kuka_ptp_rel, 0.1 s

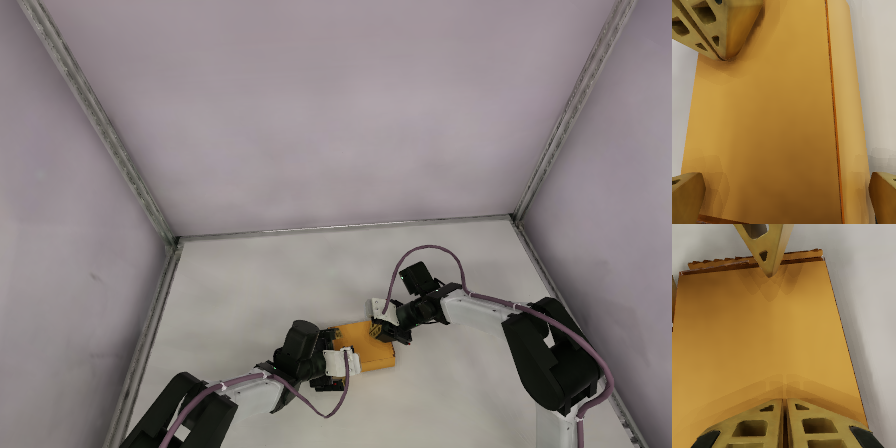R joints 24 115 71 -21 -42 -57, 349 -32 53, 1 73 -68, 100 -1 0, 0. L joints -32 97 36 16 18 56, 301 54 43, 40 -63 -67, -89 -8 -46, 80. Camera -41 63 884, 68 -2 -73, -7 -100 -3

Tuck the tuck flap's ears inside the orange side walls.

R: PTP_REL {A1 -0.02, A2 -0.64, A3 -0.92, A4 1.60, A5 0.05, A6 0.07}
L: PTP_REL {A1 0.11, A2 0.17, A3 0.15, A4 -0.01, A5 0.09, A6 0.08}
L: GRIP(80.1)
